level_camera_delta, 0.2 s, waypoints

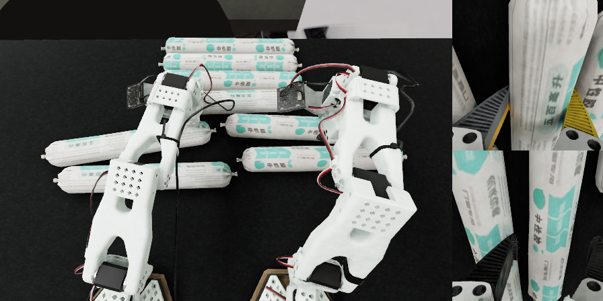R 178 392 233, 2 99 11, 1 -11 99, 51. L -50 430 302, 7 94 35, -4 -34 94, 39. Camera 455, 2 90 43, 100 -2 0

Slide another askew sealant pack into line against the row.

R516496496500504500499 L511502497501503500486
